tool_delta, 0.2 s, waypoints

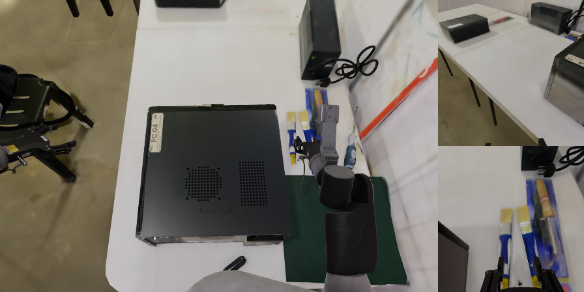R 254 750 374, 4 68 73, 100 2 -7, 42. L -408 668 348, 54 56 63, 76 0 -65, 70. Camera 831, 0 90 43, 100 0 0

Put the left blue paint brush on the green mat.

R502491511499498499499
